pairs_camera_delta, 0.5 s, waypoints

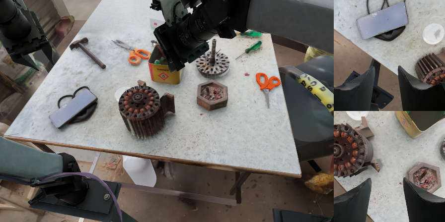R 28 -127 516, -39 3 92, 75 -57 34, 47. L -316 -126 506, -16 22 96, 86 -45 24, 35. Camera 564, -8 -58 -81

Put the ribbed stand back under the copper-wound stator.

R: position x=+4 y=-10 z=-17 rotation rx=+1.6 ry=-0.8 rz=+1.4 grip=+1 | L: position x=+0 y=-1 z=+0 rotation rx=+0.1 ry=-0.2 rz=+0.2 grip=+1
